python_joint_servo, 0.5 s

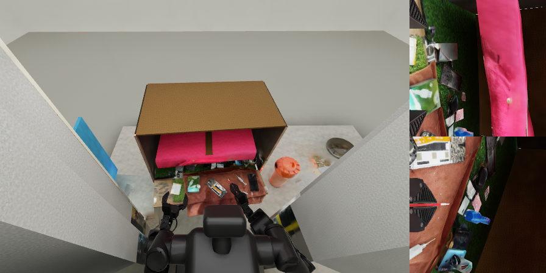R joints 19 -31 20 -115 -9 12 -7, 455 -147 33, 88 32 -36, 41 -89 21, 4. L joints 48 13 10 -142 13 15 -3, 369 241 135, 95 -12 -29, -13 -99 -1, 108. Camera -93 61 1262, 64 0 -77, -1 -100 0
right.servo_j([0.334, -0.546, 0.352, -2.006, -0.165, 0.209, -0.119])
right.gripper.move(0.004)
left.servo_j([0.836, 0.221, 0.170, -2.479, 0.228, 0.269, -0.060])
left.gripper.move(0.108)

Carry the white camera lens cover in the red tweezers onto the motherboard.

right.servo_j([0.269, -0.607, 0.534, -1.977, 0.166, 0.149, -0.169])
right.gripper.move(0.000)
